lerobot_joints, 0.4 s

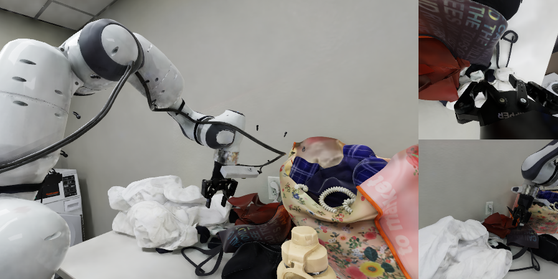R joints 7 17 -7 -109 24 121 -82, 604 72 178, -3 32 -95, -92 36 15, 63. Camera -60 -444 427, 79 62 -1, 61 -78 -8
{"j1.pos": 7.0, "j2.pos": 16.5, "j3.pos": -7.3, "j4.pos": -109.1, "j5.pos": 24.4, "j6.pos": 121.1, "j7.pos": -82.2, "grip.pos": 71}

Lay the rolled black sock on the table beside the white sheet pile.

{"j1.pos": 8.1, "j2.pos": 26.0, "j3.pos": -4.6, "j4.pos": -98.2, "j5.pos": 25.0, "j6.pos": 118.6, "j7.pos": -83.5, "grip.pos": 71}
